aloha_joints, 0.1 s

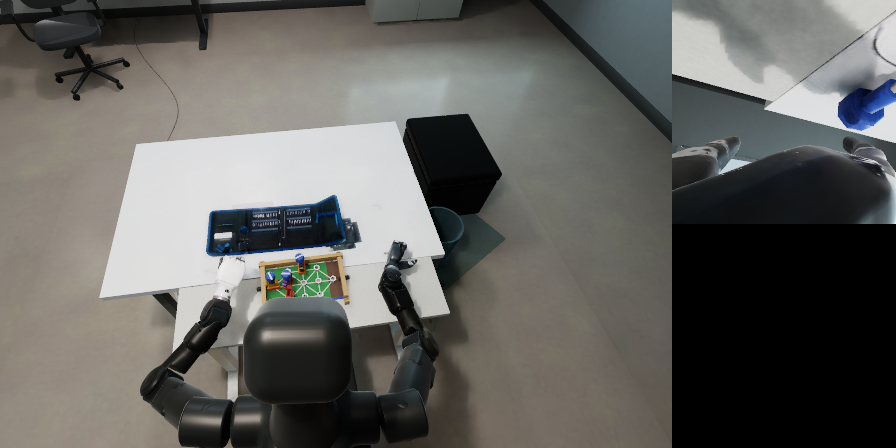R joints -38 -25 24 26 -127 -9 35, 582 -371 59, 28 -78 -57, 88 45 -18, 75, tips -34 72 169, -36 162 178, -33 94 115, -52 94 112, -70 99 108. L joints -22 42 -29 -13 90 14 -17, 510 271 136, 73 20 -65, 64 -53 56, 30, tips 3 90 164, 5 143 177, 14 99 111, 32 102 111, 50 107 111. Camera -87 -48 1237, 57 -3 -82, -3 -100 2
[-0.378, 0.731, -0.504, -0.225, 1.576, 0.243, -0.297, 0.35, 0.003, 0.090, 0.164, 0.005, 0.143, 0.177, 0.014, 0.099, 0.111, 0.032, 0.102, 0.111, 0.050, 0.107, 0.111, -0.655, -0.428, 0.416, 0.458, -2.217, -0.165, 0.614, 0.87, -0.034, 0.072, 0.169, -0.036, 0.162, 0.178, -0.033, 0.094, 0.115, -0.052, 0.094, 0.112, -0.070, 0.099, 0.108]

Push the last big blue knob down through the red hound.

[-0.378, 0.731, -0.504, -0.225, 1.576, 0.243, -0.297, 0.39, 0.003, 0.091, 0.164, 0.005, 0.143, 0.177, 0.014, 0.099, 0.111, 0.032, 0.102, 0.111, 0.050, 0.107, 0.110, -0.652, -0.425, 0.407, 0.447, -2.165, -0.129, 0.519, 0.41, -0.034, 0.083, 0.169, -0.036, 0.142, 0.179, -0.033, 0.094, 0.115, -0.052, 0.094, 0.112, -0.070, 0.099, 0.108]
